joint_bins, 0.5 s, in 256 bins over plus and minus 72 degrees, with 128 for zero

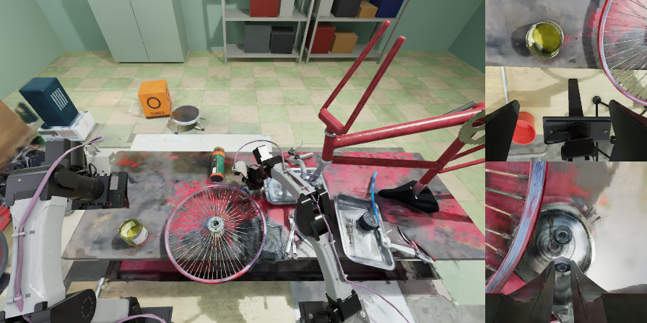R joints 23 145 128 -50 -27 -52, 501 -68 46, 16 55 -82, 98 -19 7, 15. L joints 10 85 111 -89 5 9, 269 371 321, 46 0 -89, 0 -100 0, 87. Camera -51 -5 881, 65 -3 -76, -3 -100 1

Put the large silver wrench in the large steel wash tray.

128 128 127 129 128 128 73 128 128 128 128 128 128 255
